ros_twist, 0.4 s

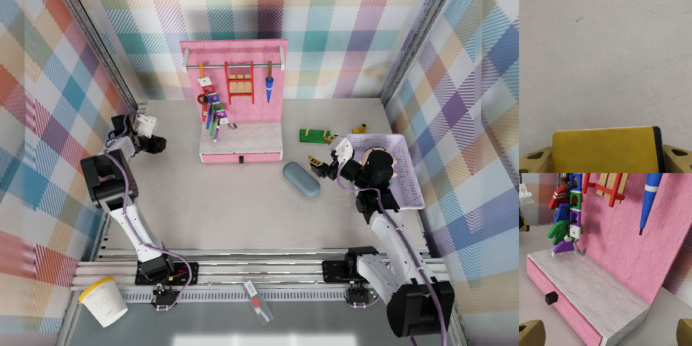R 296 -176 288, 70 71 -10, 71 -67 23, 66. L 500 410 68, 64 -21 -74, -30 -95 0, 48. Camera -161 1 954, 50 0 -87, -1 -100 -1

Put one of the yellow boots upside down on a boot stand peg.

right_twist: {linear: {x: -0.026, y: 0.045, z: -0.014}, angular: {x: -0.16, y: -0.28, z: 0.11}}
right_gripper: {position: 0.066}
left_twist: {linear: {x: -0.062, y: -0.087, z: 0.037}, angular: {x: -0.04, y: 0.08, z: -0.27}}
left_gripper: {position: 0.003}
